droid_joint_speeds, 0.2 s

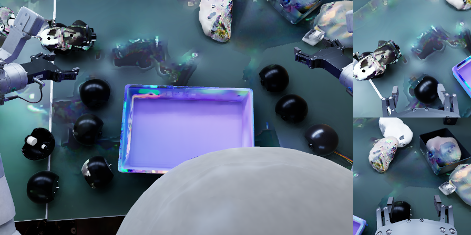R joints -4 14 23 -117 -15 54 53, 469 -315 200, 78 23 -58, 30 -95 2, 71. L joints -9 35 -9 -102 14 56 -73, 464 311 184, 53 -40 -75, -56 -82 4, 71. Camera 110 44 899, 27 -1 -96, -5 -100 0

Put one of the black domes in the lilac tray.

[0.00, 0.00, 0.00, 0.00, 0.00, 0.00, 0.00, 0.00, -0.55, 0.41, 0.66, 0.46, 0.01, -0.17, -0.47, 0.00]
